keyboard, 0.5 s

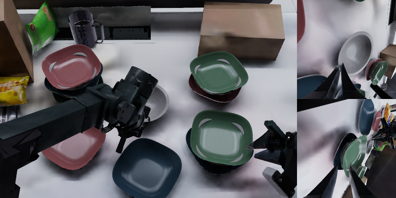R 233 635 328, -65 70 29, -63 -71 31, 30. L -38 658 427, 10 87 49, 37 -49 79, 6. Camera 708, -1 80 60, 100 2 0

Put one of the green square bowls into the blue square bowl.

R> a5 f5 w2 x30 L> r19 s5 z19
